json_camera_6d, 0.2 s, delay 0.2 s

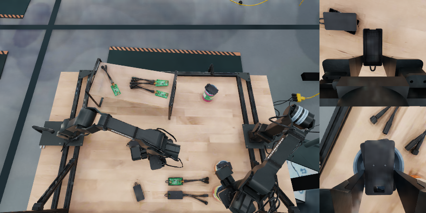R 282 357 859, -16 48 86, -47 -81 36, 34. L -36 211 955, -6 36 93, 98 -17 13, 35. Camera 1027, 1 -42 -91
{"right": {"position": [0.282, 0.357, 0.859], "rotation": [-0.867, 0.348, -0.356, -0.470, -0.808, 0.356], "gripper": 0.034}, "left": {"position": [-0.036, 0.211, 0.955], "rotation": [-0.204, -0.917, 0.343, 0.977, -0.169, 0.130], "gripper": 0.035}}

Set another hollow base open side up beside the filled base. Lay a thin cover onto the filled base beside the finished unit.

{"right": {"position": [0.282, 0.357, 0.859], "rotation": [-0.867, 0.347, -0.357, -0.470, -0.807, 0.357], "gripper": 0.000}, "left": {"position": [0.003, 0.240, 0.955], "rotation": [0.498, -0.817, 0.290, 0.863, 0.434, -0.260], "gripper": 0.000}}
